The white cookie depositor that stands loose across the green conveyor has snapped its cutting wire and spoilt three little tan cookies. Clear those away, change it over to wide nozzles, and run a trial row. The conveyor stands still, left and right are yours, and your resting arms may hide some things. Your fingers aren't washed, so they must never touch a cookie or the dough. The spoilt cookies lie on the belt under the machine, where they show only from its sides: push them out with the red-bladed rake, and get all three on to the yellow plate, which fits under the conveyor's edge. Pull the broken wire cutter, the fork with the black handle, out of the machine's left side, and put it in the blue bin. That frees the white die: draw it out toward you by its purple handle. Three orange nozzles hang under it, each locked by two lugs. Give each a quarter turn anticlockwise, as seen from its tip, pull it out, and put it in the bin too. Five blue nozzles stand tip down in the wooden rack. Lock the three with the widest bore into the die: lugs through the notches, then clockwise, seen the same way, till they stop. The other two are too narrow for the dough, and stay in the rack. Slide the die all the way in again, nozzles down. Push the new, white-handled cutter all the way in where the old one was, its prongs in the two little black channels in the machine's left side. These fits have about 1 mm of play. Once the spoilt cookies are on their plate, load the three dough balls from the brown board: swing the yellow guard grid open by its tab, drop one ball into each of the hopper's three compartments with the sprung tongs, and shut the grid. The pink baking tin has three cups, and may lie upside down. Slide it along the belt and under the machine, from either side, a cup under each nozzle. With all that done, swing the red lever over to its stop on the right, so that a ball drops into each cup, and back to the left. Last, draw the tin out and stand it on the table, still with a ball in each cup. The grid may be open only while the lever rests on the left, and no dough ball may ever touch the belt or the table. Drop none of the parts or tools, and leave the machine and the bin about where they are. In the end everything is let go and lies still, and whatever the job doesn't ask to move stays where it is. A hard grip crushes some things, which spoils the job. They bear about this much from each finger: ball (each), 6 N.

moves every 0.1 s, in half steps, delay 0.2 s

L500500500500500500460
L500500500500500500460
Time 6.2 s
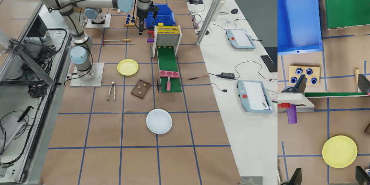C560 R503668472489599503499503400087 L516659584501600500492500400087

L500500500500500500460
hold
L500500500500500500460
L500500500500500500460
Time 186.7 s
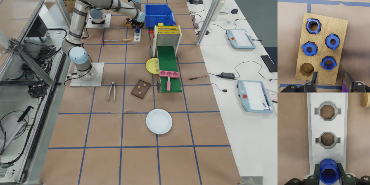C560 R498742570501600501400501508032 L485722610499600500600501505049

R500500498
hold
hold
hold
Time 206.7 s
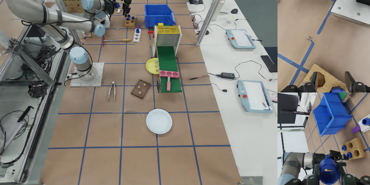C560 R458663549551545573474589463032 L465727614473593474455512589049

L544474593539484465500
L531476573532486471500
L521480552522490480500
L513486532514494488500
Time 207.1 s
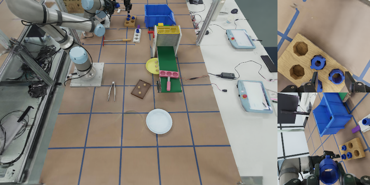C560 R458663549551545573474589463032 L472725627493599492450503586049

L506492518508496492500
L504496508504498496500
L502498504
hold
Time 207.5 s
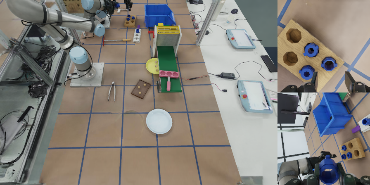C560 R458663549551545573474589463032 L474723632499600499447500585049

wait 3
R506504502498500500490
R524518510490500502490
R550540521476498506490
R581568533462496511490
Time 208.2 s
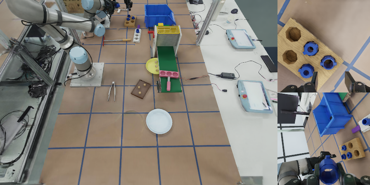C560 R458664549551545573474589463032 L475723633500600500447500585049

R607598544446492515490
R627630550434486519490
R637658550422480523490
R637682546414474527490
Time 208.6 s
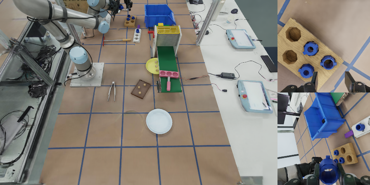C560 R466671553548557567471582451032 L475723633500600500447500585049

R631700538411468532490
R616710528409462536490
R600712516411458538490
R580706507417454539490
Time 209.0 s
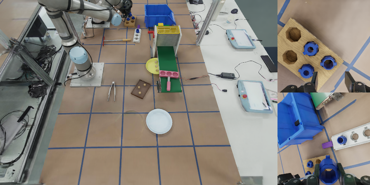C560 R483691558535581547470557424032 L474723633500600500447500585049

R562690497425454539490
R546666491435458537490
R532636487447464533490
R520600488462472525490
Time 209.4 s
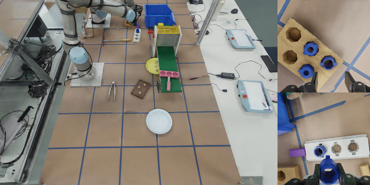C560 R494716560515597519479522405032 L474723633500600500447500585049

R512564490476482516490
R506538494486490510490
R502520498492494506490
R502510500
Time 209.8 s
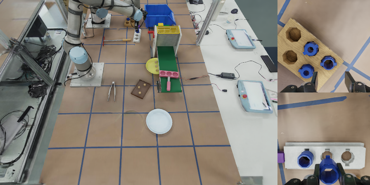C560 R497729558502600503490503401032 L474723633500600500447500585049

R500504500
hold
hold
hold
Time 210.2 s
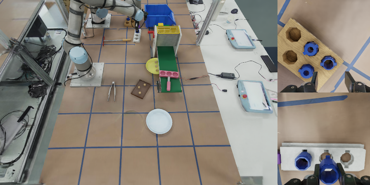C560 R497731558500600500492500400032 L474723633500600500447500585049

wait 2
R500516502500502500490
R500542504502506498490
R498556504502508498490
R498550504500508498490
